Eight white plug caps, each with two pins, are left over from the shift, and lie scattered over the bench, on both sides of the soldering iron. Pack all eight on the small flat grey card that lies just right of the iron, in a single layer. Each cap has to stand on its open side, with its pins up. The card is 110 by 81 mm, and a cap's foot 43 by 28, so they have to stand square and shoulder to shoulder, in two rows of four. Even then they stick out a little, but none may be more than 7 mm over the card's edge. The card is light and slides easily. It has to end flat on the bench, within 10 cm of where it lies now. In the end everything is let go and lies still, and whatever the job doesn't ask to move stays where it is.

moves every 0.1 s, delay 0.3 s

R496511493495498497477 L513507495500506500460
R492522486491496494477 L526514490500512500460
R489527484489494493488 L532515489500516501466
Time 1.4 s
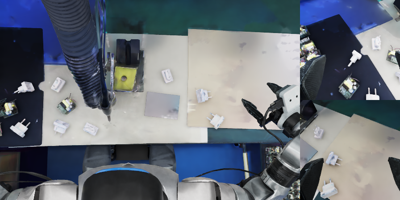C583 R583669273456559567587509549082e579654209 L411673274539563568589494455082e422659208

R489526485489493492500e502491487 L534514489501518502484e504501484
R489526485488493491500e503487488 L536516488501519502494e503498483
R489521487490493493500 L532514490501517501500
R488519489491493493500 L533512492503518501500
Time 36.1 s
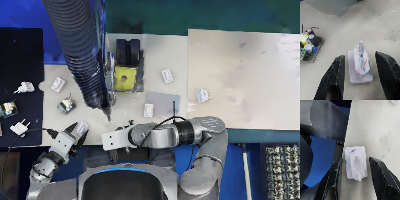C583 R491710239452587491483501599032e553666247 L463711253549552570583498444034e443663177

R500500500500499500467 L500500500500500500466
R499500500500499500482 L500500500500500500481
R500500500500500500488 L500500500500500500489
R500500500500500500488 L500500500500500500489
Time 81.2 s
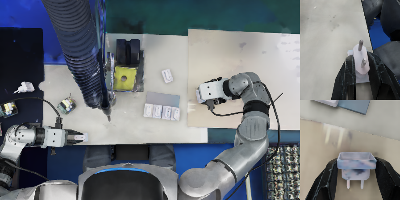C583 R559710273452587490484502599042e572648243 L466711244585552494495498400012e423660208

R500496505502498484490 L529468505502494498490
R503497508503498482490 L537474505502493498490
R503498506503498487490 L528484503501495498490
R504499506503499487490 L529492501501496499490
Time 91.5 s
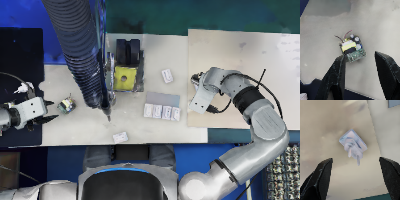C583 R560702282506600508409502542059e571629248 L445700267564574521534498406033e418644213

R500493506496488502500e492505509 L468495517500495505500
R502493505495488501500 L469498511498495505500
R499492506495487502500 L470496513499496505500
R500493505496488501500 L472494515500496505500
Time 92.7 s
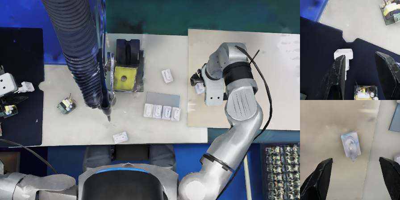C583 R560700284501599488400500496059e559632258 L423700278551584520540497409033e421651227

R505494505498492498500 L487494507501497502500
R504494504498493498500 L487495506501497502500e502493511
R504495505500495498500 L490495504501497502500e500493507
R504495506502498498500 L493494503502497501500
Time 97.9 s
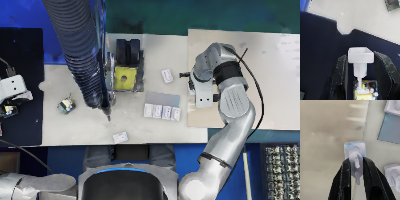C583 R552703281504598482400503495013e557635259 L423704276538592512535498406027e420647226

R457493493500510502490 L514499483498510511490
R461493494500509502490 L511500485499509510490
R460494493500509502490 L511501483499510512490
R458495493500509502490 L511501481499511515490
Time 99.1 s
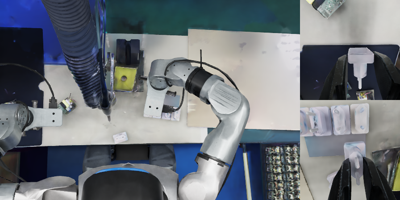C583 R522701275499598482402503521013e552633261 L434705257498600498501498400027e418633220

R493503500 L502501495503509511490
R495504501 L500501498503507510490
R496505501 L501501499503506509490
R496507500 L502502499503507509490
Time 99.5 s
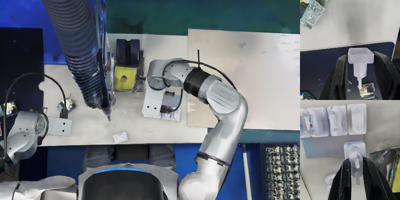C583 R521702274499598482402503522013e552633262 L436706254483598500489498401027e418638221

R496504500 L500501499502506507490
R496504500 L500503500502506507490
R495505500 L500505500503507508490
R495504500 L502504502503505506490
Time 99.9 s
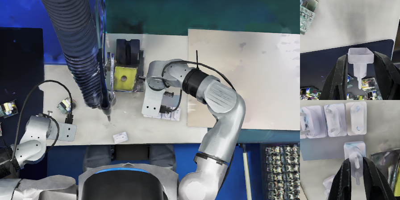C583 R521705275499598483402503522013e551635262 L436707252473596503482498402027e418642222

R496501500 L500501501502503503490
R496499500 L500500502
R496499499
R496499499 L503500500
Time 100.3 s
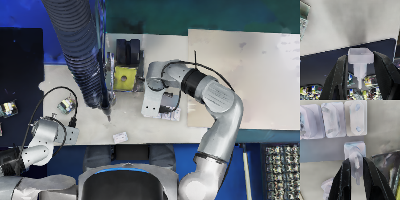C583 R520706275499599483403503522013e550636262 L436708252466594507476498403027e419646223

R496498499 L502500500
R496498499 L502499501
R496499500
R498499500
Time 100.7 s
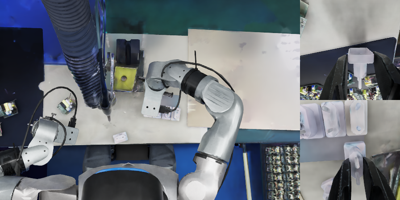C583 R520707275499599483402503522013e550636262 L435708252465593507476498403027e419646223

hold
hold
hold
hold
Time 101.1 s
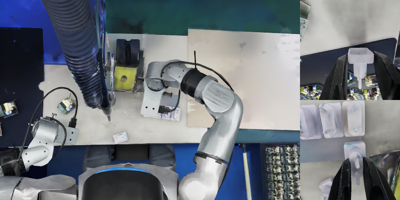C583 R520706275498599483402502521013e550636262 L436708252465594507475499403027e419647223

R500500499499501501509 L501504500500500500509
R500500498499501502500 L502508499
R499502498 L505510498
R499504498 L507508497
R499506498 L508507496
R499506498 L509507496
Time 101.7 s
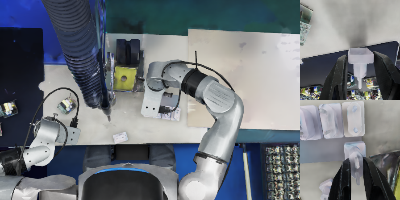C583 R520706274497598483402501522013e551636262 L437709253466594508475500403028e419648223

R500504499 L506505497
R501503499 L505505497e503505509
R501503498 L504505497e504504510
R501503498 L506507496
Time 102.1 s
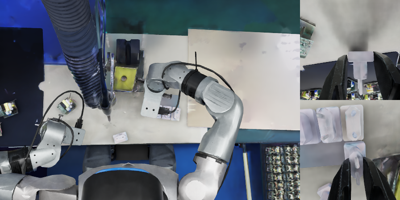C583 R519708274495598482403499522013e551637262 L440712252466594509475500403028e421653224

R501503499 L504506495
R501502499 L503506496
R501502499 L503507497
R501502499 L503506497e504503509
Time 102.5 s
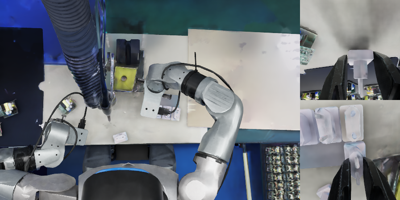C583 R519708273495598482403499523013e551638262 L442713252466593509475500403028e422654227

R501502499 L501503497e502500508
L500502496
L500502494
L500501496
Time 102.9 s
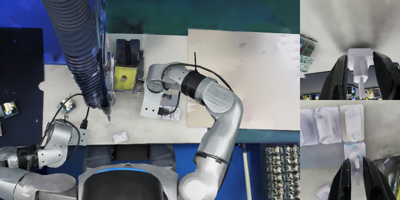C583 R519708273495598482403500523013e551638262 L443714252465593509475500403028e423656228

L501501497
L501501498
hold
hold
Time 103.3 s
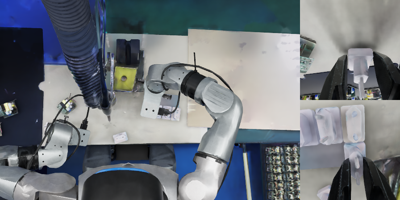C583 R519709273496598482403500522013e551638262 L442715251465593509475500403028e423656229

hold
R500500500500500501514 L500500499500500501516
R500500500500500501506 L500500500500500501516
L499499503502500500510
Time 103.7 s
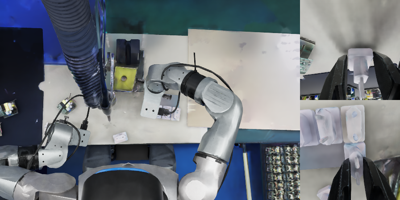C583 R519709273496598482403500522013e551638262 L443715251465593508475499403028e423656229

L499499503
hold
hold
hold
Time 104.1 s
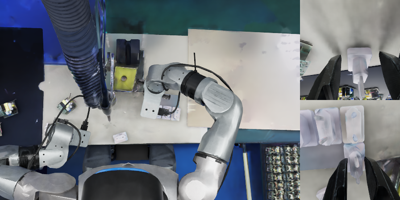C583 R519709273495598482402499522019e551638262 L442715250465593508475499403043e423656229

R500497500 L502492499499500498500
R500495500 L504483498498501495500
R500491500500501500500 L503481499497501490500
R498487501 L502484501497502486500
R497484501 L501488502495502482500
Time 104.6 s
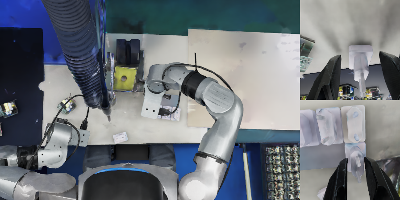C583 R519709273495598482403499522019e551638262 L442713250466594508475499403044e422654228

R497482501500502500500 L502489503495503479500
R495473497499507501500 L503490504496502479500
R493464493498512501500 L505492505496502479500
R492470492498511501500 L505495505497501484500
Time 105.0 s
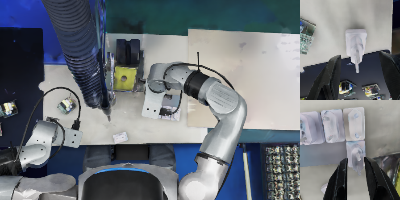C583 R520705273495598482403500523019e553635261 L440708250479598503474498403044e419641223

R486476482497512501500 L501495504497500486500
R483478475497515501500 L498494504497500486500
R486482479498512501500 L497495504498500489500
R484489476498513501500e503498498 L497496504498500489500
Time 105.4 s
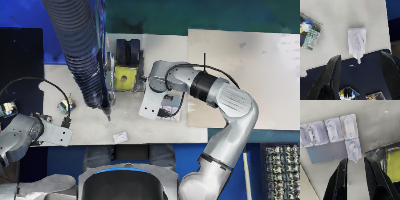C583 R518695271493598482406500535019e556629260 L441705251499600498471498404044e419628220

R481493472498516501500e499502501 L496496503497500489500
R483494475498514501500 L495496503498499492500
R484497474498516501500 L496495503498499491500
R481499471498518501500 L496495503497499489500
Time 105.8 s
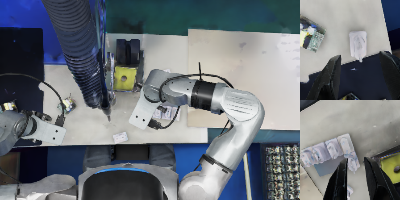C583 R513690263489597481413500549019e556626259 L441704252513599495469499405044e420626219

R481503468498521501500 L495495504497499488500
R483506470498522501500 L495495504497499488500
R486509475498522501500 L496495504498499490500
R489509481498521500500 L496495505498499491500
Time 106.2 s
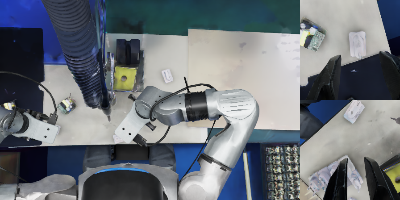C583 R506689253483597481425499566019e554628260 L440703252525596490468499405044e419628219

R494506490499515500500 L497496505500499494500
R496507494500514500500 L497496505500498495500
R495508495500513501500 L497496505500498495500
R495509493499513501500 L497496505500498495500
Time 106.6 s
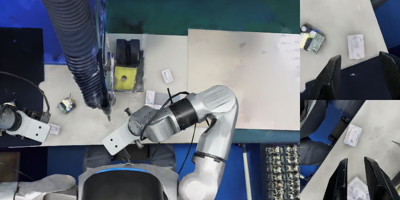C583 R500692243476596483444501583019e547637263 L440702251536592485466498406044e419631220

R497508498500513501500e497511498 L497496505500498496500
R498507498499512501500e499504499 L497496505500498497500
R498507496498512501500 L498497506501498497500
R498506495498509501500 L498497506501498498500
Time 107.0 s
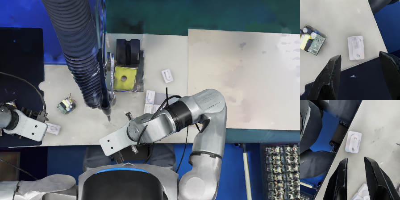C583 R497695241472595487458500591019e545646262 L440702251541590483466498406044e418634221

R499506495498512501500 L498497506501498498500
R498506497498516502500e504501499 L498496505501498498500
R498504496498512501500e502498500 L498496505501498498500
R499502495498506500500 L498497504
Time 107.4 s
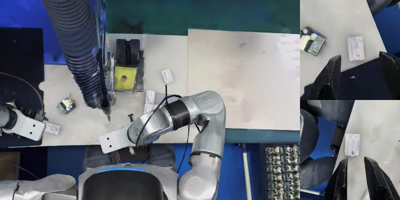C583 R496698241469595491472500596019e546648261 L440702251544588482466498406044e418635221

R499501495 L498499503
R500500496 L500499502
R500500496
R500500496
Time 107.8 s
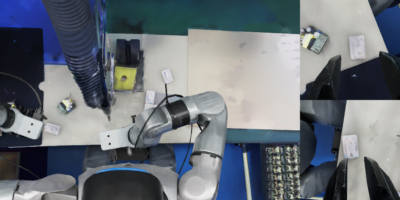C583 R496699241467594495484500599019e546648261 L439701252545587483467499406044e418635222

R500500497
R500500498
hold
hold
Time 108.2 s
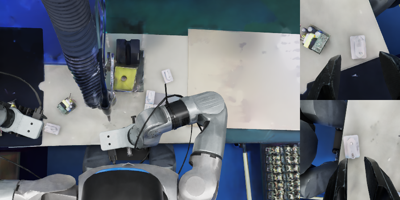C583 R496699241467594494484501599019e546648261 L439701252546587483467499406044e418635222

hold
hold
R497509499500499500514 L502509499500500500490
R495516498500499500514 L505517498500500500490
R495520500501500500507 L504520496500500501494
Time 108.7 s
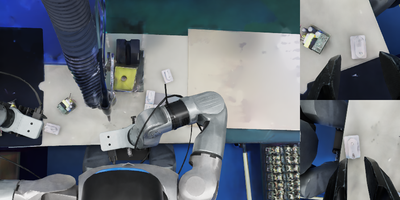C583 R496699241467594494484501599019e546649261 L439701252546587483467499406044e418636222

R497517502 L501519494
R497514502 L501516495
R497511501 L501513495
R498510501 L500511495
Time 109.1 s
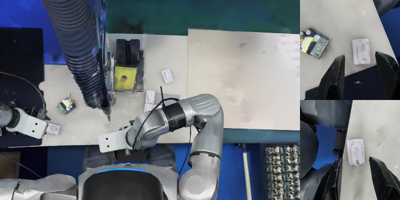C583 R494704239467594493483501598032e545652260 L441705252547587484467501406034e418638222

R498509500 L500511495
R498509500 L500511495
R498509500 L500511495
R498507500 L499508495
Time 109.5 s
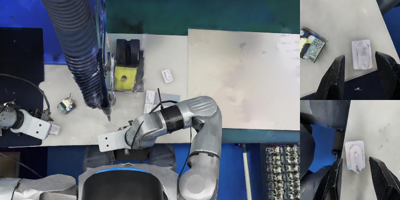C583 R494708239467594494483501599032e545654258 L442709252547587484467501406034e418641223

R499504501 L499505496
L498503496
L499503496
L499503496
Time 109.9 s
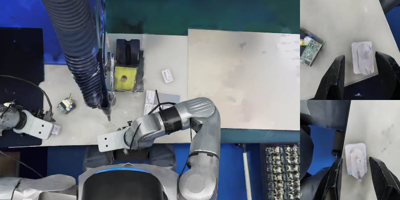C583 R493710239467594494483501599032e544656258 L443711252546587484467501406034e419642223

L499503496
L499502497
L499501498
hold
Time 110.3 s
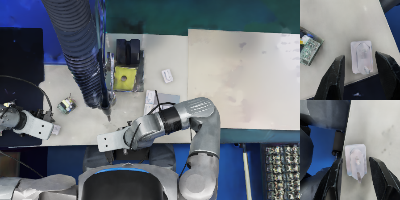C583 R493710239467594494483501599032e544656258 L443712251546587484467500406034e419642223

hold
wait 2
R500500500500499500467 L500500500500501500466
R500500500500499500467 L500500500500501500466
R500500500500499500482 L500500500500501500481
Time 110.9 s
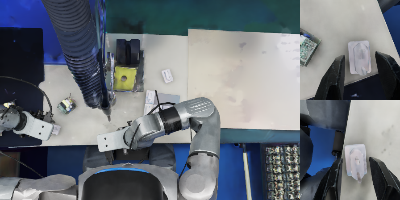C583 R493710239467594494483501599032e544656258 L442712251546587483467499406034e419642223

R500499500500500500488 L501500501500500500489
R500500500500500500488 L501500501500500500489
R500500500500500500488 L501500501500500500489
R500487500500495500490 L501487501500497498490
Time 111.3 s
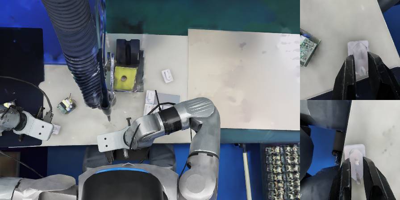C583 R493710239467594493483501598012e544656258 L442712251546587483467499406012e419642223

R500474501500491500490 L502474501499495495490
R506459504500485500490 L511462500498492491490
R512453508499483500490 L519459499498491489490
R521457518499480500490 L531462496498490488490
R526465525499479501490 L539467495498489488490
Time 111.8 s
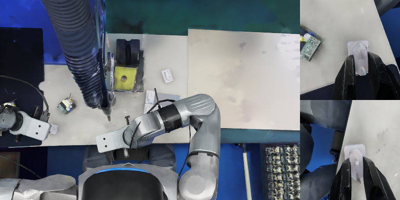C583 R493705240467594492476500597012e544651260 L442707251548586484471499404012e418638222

R526478530500479502490 L544476494498489488490
R526488527500478501490 L545483493497490488490
R520494522500482501490 L536490493498492491490
R521498525502483501490 L535494493498492492490
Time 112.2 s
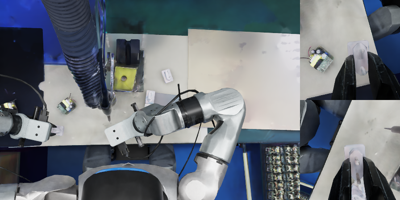C583 R502691248471594484456502590012e553635261 L451694250559580489481500402012e419628219

R523499527502483501490 L538498492498491492490
R520500526502486500490 L534499493498492492490
R521503524501485500490 L534503492498492492490
R522504525501483500490 L537506492498492491490
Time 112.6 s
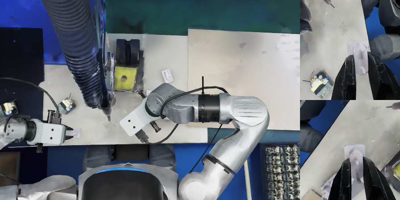C583 R510689255474594476437502578012e562629256 L464690248568573494491501400012e420624218

R519504522501487500490 L529505492498494493490
R519506522502486500490 L527509491499494494490
R519509522501483500490 L530513491500493494490
R519514523502480500490 L532518490500493492490
